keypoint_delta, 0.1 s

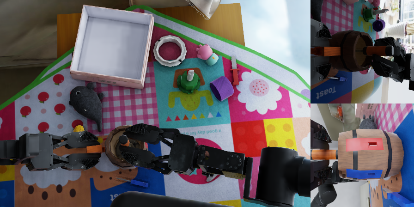R -65 973 140, -94 25 24, -25 -1 -97, 20. L -149 1048 131, 88 47 9, 11 0 -99, 16. Camera 1115, 0 97 23, 100 0 0

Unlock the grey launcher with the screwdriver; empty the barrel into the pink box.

R500501500495498481504499519 L500500500498500516502500484
